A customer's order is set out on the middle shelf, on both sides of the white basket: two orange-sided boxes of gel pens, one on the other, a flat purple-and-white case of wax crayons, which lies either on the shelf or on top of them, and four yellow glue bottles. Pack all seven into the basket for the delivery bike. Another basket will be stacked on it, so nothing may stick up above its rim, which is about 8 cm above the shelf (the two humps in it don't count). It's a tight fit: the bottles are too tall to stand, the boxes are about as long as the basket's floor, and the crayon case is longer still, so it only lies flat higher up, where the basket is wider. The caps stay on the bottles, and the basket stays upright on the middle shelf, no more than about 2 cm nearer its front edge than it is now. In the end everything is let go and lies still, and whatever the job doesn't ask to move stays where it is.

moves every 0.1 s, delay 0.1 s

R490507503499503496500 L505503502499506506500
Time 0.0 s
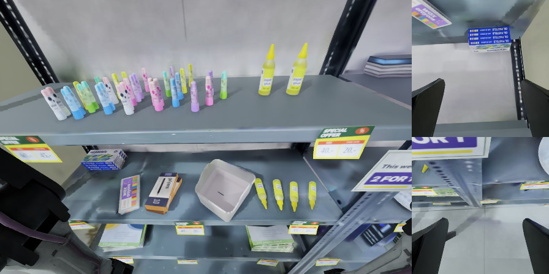C535 R635589295505554584600499495087 L381587308497587550400495504087

R480515507498506491500 L509507505498512512500
R469517509498509489500 L514509507497517516500
R470511511498510486500 L517505508496520520500
R483504509499509488500 L512501507497517518500
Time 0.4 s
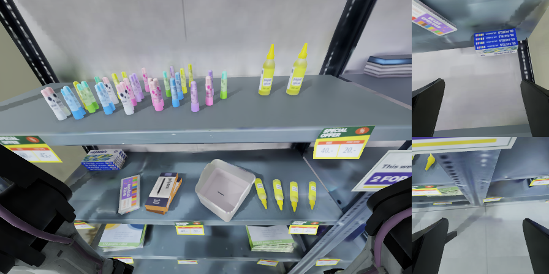C535 R627596296509555583600497491087 L383591308497587549401491510087

R485508508499509491500 L512502506497517517500
R483512508499510492500 L513505506496517516500
R480513508499509494500 L514506506496517515500
R478512508500511492500 L517506507496519517500
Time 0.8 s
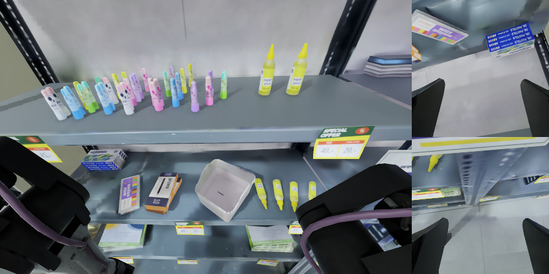C535 R616601299520556581598488484087 L389593311493588547407478528087

R480513508500513492500 L519506507497520519500
R486511506500511494500 L515504506497516516500
R489508509501511493500 L515503506497517517500
R491509512502512492500 L515504507497519519500
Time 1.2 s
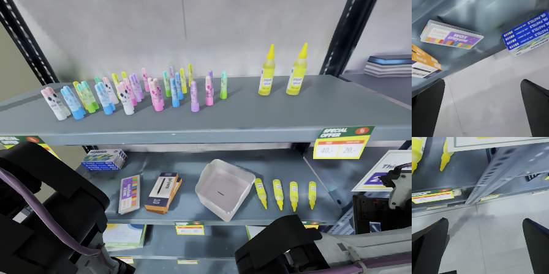C535 R605607302529555578596481478087 L395596313490588546416468543087

R487513517504511492500 L520506507497521520500
R492506518506512491500 L521504507497522521500
R502499518508514492460 L519501507498521523500
R507497519509515493460 L518502507498521523500
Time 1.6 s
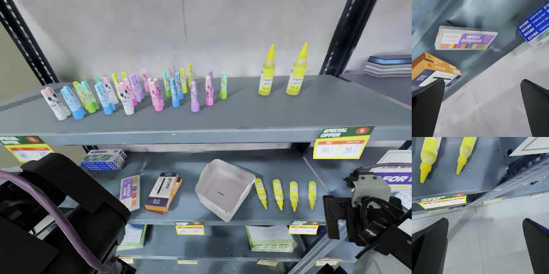C535 R596614308530554579595476479079 L403598315486587546431458559087

R509491523513517492468 L518502507499521523500
R511485528516517492490 L517502507499521523500
R509485534518516494494 L515502506500519522500
R509485538518516496500 L513501506500518522500
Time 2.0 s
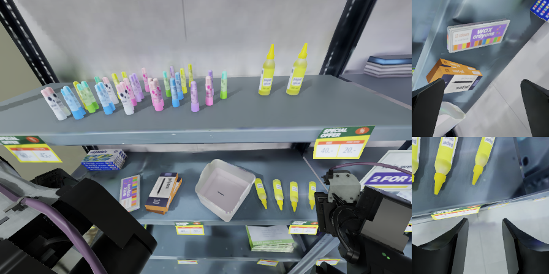C535 R590619316532551580594475478039 L411600317480585549454448572087

R510485534517515498500 L507500505501514519500
R512489536515515500500 L508500506501515520500
R516489540515516501500 L510502506502516521500
R519489546515516502500 L514502507502519523500
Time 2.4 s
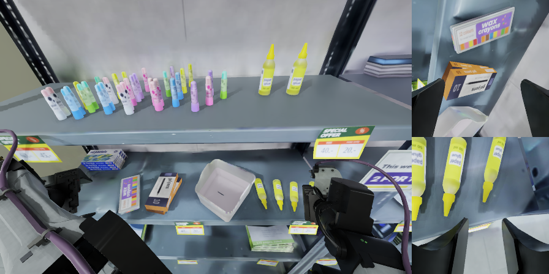C535 R589623325536550579593476472039 L417602319476582553473442577087

R520486551517516503500 L513501507503519524500
R528486548515517503500 L510501509504519524500
R532485546514517502500 L508502510504518523500
R529476540515514500500 L502499509504513519500
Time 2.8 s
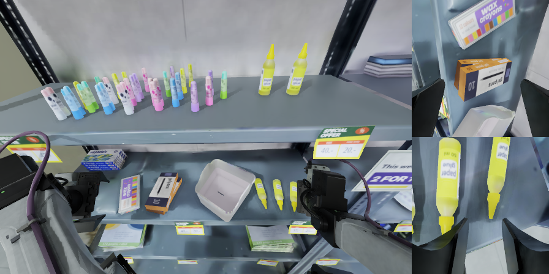C535 R591633332541558571591479465039 L424604320474577559496438579087

R523469531516511498500 L501497512504514520500
R516467523516508497500 L502499514505516521500
R513471518514506496500 L507500517505520522500
R512474515512506497500 L507500518506520523500
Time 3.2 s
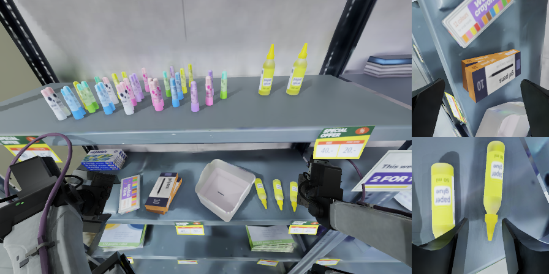C535 R595633338544557569589483458039 L429607322475572564518438576087

R512476514511506497500 L505499520506520523500
R512477513511505497500 L504499521507520523500
R510479512510504497500 L503498521508520523500
R507484509507503498500 L504497522509520523500
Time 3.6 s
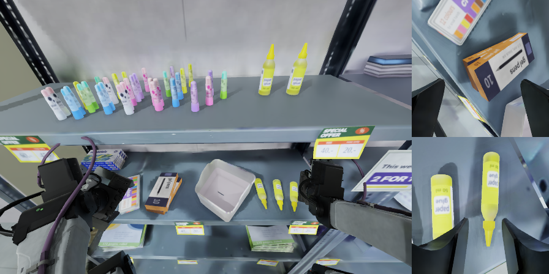C535 R597630340547553571587484454039 L435612326481568571547443567087

R503490506504502498500 L505497523508520523500
R501494503 L505497524508520522500
L505496524509520522500
L504496524509520522500
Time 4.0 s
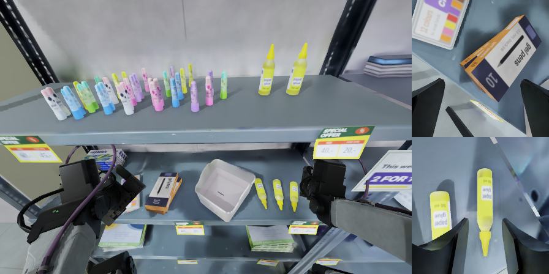C535 R599627342550548572586485450039 L440615330488564576569450553087

R499501499 L506495525509520523500
R499501499 L507493526510520523500
R499501499 L508493526511520523500
R498501500 L508492526511519522500
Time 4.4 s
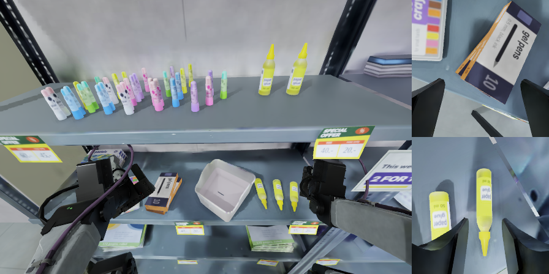C535 R599627342550548572585485450039 L445618334496561579586462534087

R499501499 L509492527511519522500
L510491527512519522500
R499501499 L510492527512519521500
L509490526512517519500
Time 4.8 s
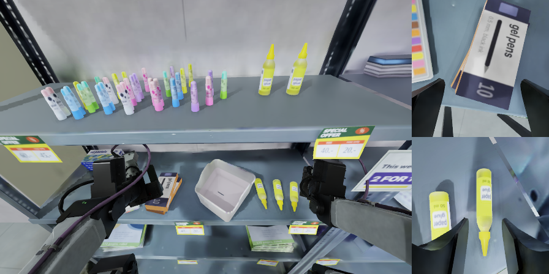C535 R599627342550548572585485450039 L450620338502559581596475515087

L506488525512513516500
L505489521510510513500
L504491517509508510500
L504492514508506508500
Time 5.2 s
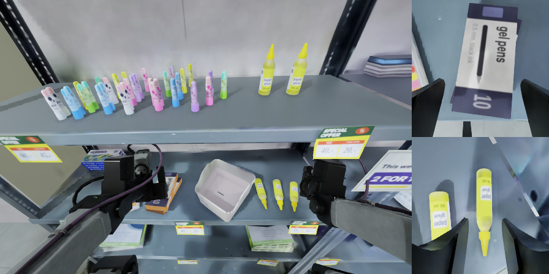C535 R599627342550548572585485450039 L453621342508558581599488499087

R499502499 L504493513507505507500
R499502499 L504494512506505506500
R499502499 L504495512506505506500
R499502499 L503493511506504505500
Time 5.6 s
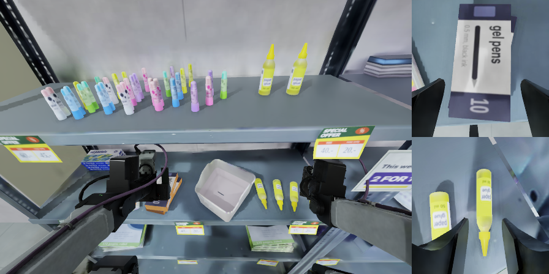C535 R599627342550548572585485450039 L455623344511559580599493492087

R499502499 L502491511507503504500
R499502499 L500490511507502503500
R499502499 L499489511508501503500
R499502499 L499489510508501502500
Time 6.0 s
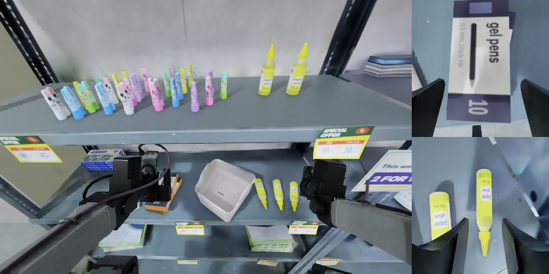C535 R599627342550548572585485450039 L456624344512560579599494489087

R499502499 L499489510507501502500
R499502500 L500490509506500502500
L500491507505500501500
L500493505504500501500
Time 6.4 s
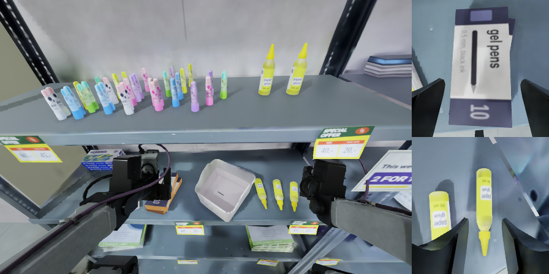C535 R599627342550548572585485450039 L456623345512557581599496488087

L499496502
L499498501
hold
hold
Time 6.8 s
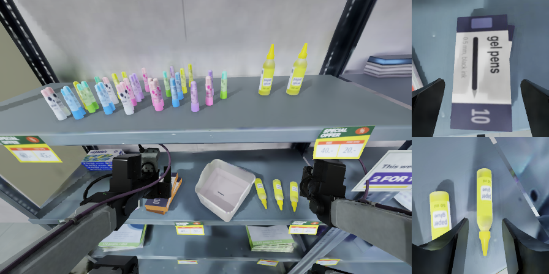C535 R599627342550548572585485450039 L456622347511555583599498488087

hold
L501504505497501498500
L502507512495502497500
L503510514495503497500
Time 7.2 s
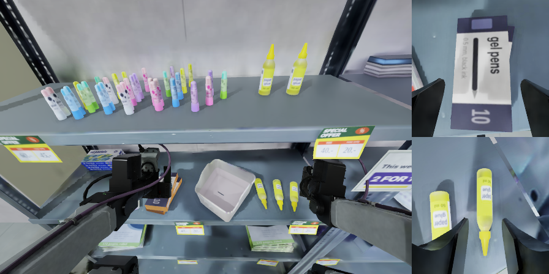C535 R599627342550548572585485450039 L456622347511555583599498488087

L504507516496503497500
L507501515500503498500
L509495517503503498500
L507498515502502498500
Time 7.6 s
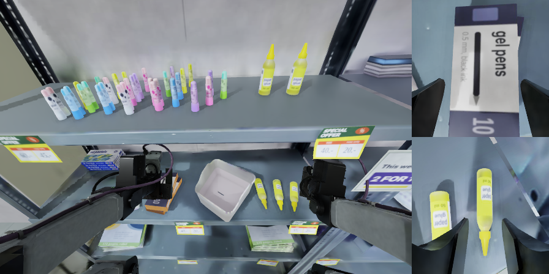C535 R599627342550548572585485450039 L456629349511562578599497489087

L505501513500501499500
L503502512
L503500510
L504500509500501499500
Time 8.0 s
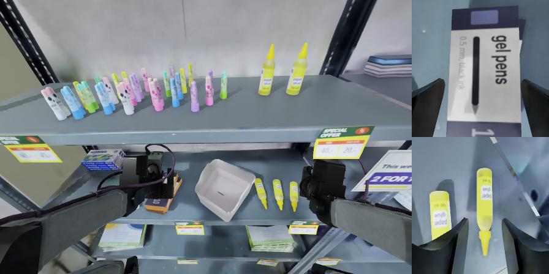C535 R599627342550548572585484450039 L456631350511563577599497488087

L504501507
L504505506498501499500
L503505506498501500500
L503503505
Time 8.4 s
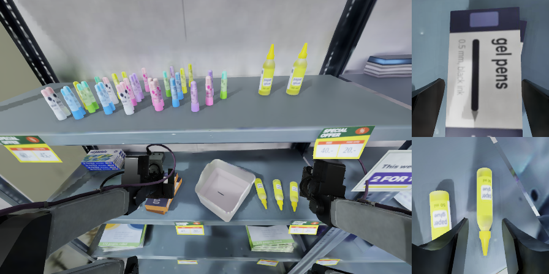C535 R599627342550548572585484450039 L456633351512564576599496488087

L503500505
L502497505
L502497505
L501498504
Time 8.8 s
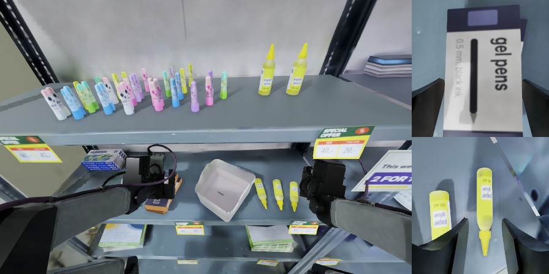C535 R599627342550549572585484450039 L457634351512564576599496487087

L501498504
L501497504
L501497504
L501498503
hold
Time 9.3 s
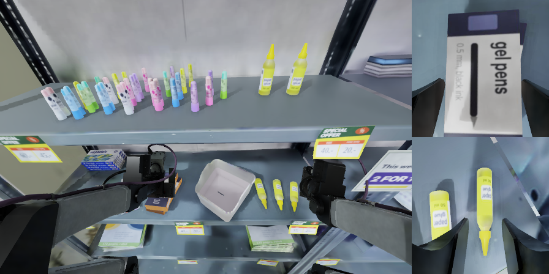C535 R599627342550549572585484450039 L457633352512564576599496487087

hold
hold
hold
L501499500500500499477
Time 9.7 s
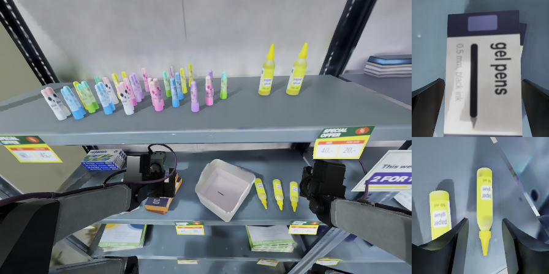C535 R599627342550549572585484451039 L457633352512564576599496487087

L501499500500500499477
L501500500500500499486
L500500500500500500488
L500500500500500500488
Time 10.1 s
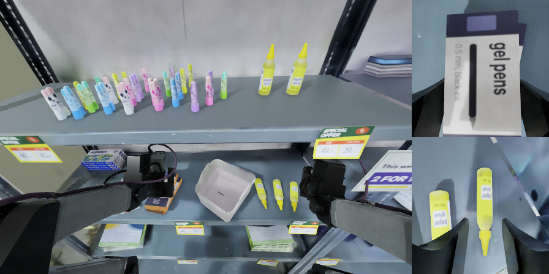C535 R599627342550549572585484451039 L457633352512564576599496487076

L500500500500500500488
L500494494498500499490
L499488488496500499490
L503478484498500499490
L507472481501501498490
L518475476503504497490
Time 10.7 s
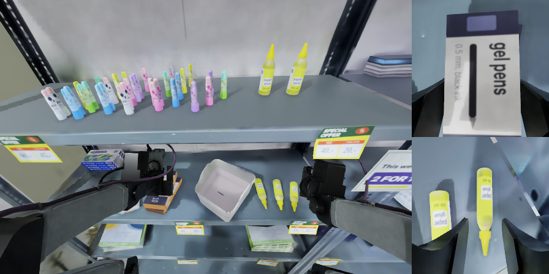C535 R599627342550549572585484451039 L457630352512564576599496487076

L527481472504506496490
L523491475502504496490
L523495478502504496490
L523500480501504497490
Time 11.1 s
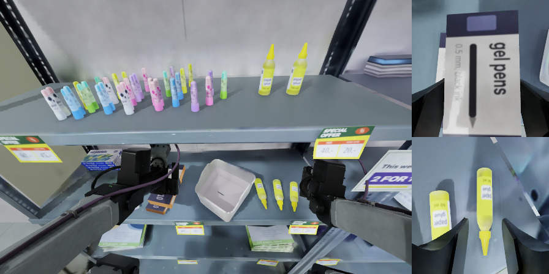C535 R599627342550549572585484451039 L466618347522555581597495477076

L524501481501505498490
L526496486503505497490
L527493490503504497490
L531491494504505496490
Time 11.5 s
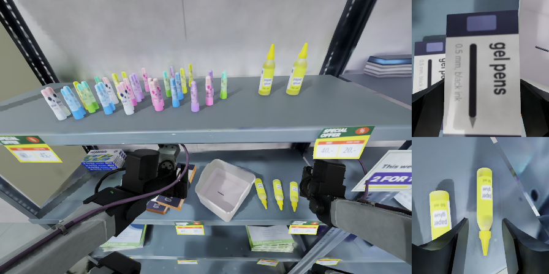C535 R599627342550549572585484451039 L478613343533549580594494465076

L522490498505502496490
L524487501506502496490
L529484500507503495490
L536484499506506495490
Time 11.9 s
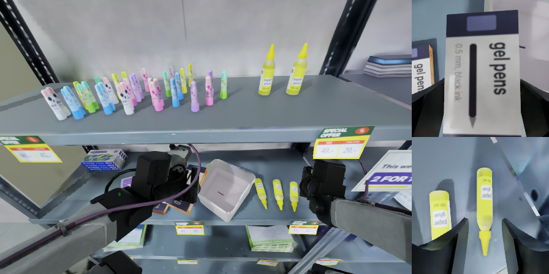C535 R599627342550549572585484451039 L487613339541548578590494456076

L539480500507506494490
L538478502507505493490
L537478502507505492490
L527478504507502492490
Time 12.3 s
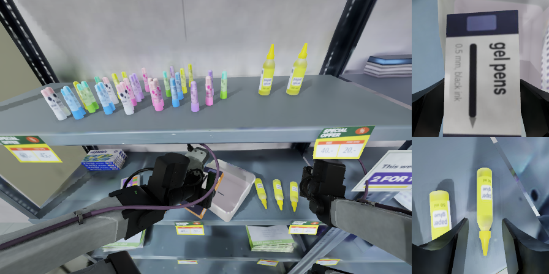C535 R599627342550549572585484451039 L500612336551547572584494445076

L522483505506501493490
L518488504504501495490
L517492503503501496490
L515492502503500496490
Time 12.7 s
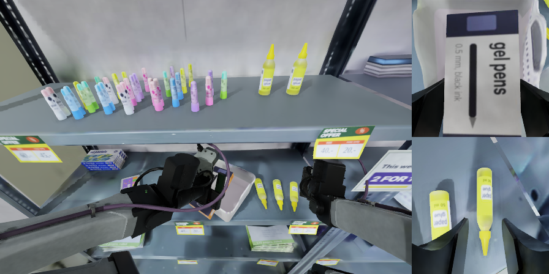C535 R599627342550549572585484451039 L507612335556545570580494440076

L514491502503500495490
L512490503503499495490
L511490504502499496490
L510490504502499496490
